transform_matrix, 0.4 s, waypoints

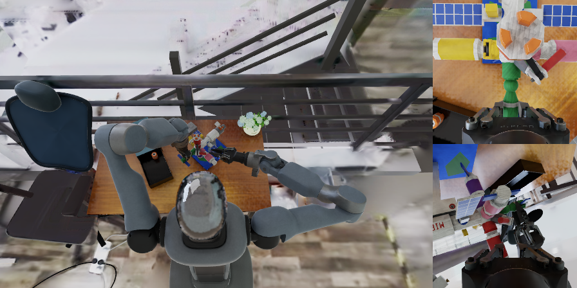R 413 -25 247, 34 92 -20, -86 39 34, 22. L 420 114 162, 1 -1 -100, -73 -69 0, 25. Camera -157 -35 1370, 48 -1 -88, -2 -100 0
right matrix: -0.389 -0.857 0.338 0.413 -0.060 0.390 0.919 -0.025 -0.919 0.337 -0.203 0.247; gripper: 0.022
left matrix: 0.687 -0.727 0.012 0.420 -0.727 -0.687 -0.014 0.114 0.019 0.001 -1.000 0.162; gripper: 0.025

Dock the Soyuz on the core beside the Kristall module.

right matrix: -0.389 -0.857 0.339 0.414 -0.060 0.391 0.918 -0.025 -0.919 0.336 -0.204 0.247; gripper: 0.023
left matrix: 0.689 -0.725 0.011 0.420 -0.725 -0.689 -0.014 0.114 0.018 0.002 -1.000 0.162; gripper: 0.035
